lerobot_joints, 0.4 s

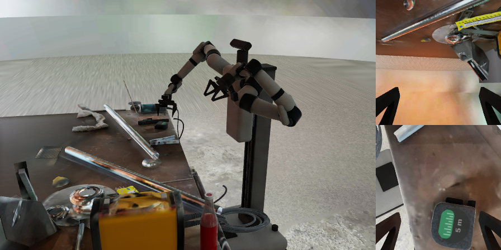R joints -37 103 -65 -106 37 -16 -42, 310 -377 97, 29 51 -81, 90 -44 4, 89. L joints 37 72 116 -141 20 -68 -85, 280 249 380, 78 -2 -63, 2 100 -1, 89. Camera 923 1696 816, -33 -88 -34, -94 35 0
{"right_j1.pos": -37.4, "right_j2.pos": 103.4, "right_j3.pos": -65.4, "right_j4.pos": -106.1, "right_j5.pos": 36.6, "right_j6.pos": -16.0, "right_j7.pos": -41.9, "right_grip.pos": 99, "left_j1.pos": 37.5, "left_j2.pos": 71.7, "left_j3.pos": 116.3, "left_j4.pos": -141.4, "left_j5.pos": 20.3, "left_j6.pos": -68.5, "left_j7.pos": -85.2, "left_grip.pos": 99}

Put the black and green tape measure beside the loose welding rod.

{"right_j1.pos": -34.4, "right_j2.pos": 102.4, "right_j3.pos": -65.1, "right_j4.pos": -98.2, "right_j5.pos": 43.0, "right_j6.pos": -24.0, "right_j7.pos": -45.1, "right_grip.pos": 99, "left_j1.pos": 37.5, "left_j2.pos": 71.7, "left_j3.pos": 116.3, "left_j4.pos": -141.4, "left_j5.pos": 20.3, "left_j6.pos": -68.5, "left_j7.pos": -85.2, "left_grip.pos": 99}
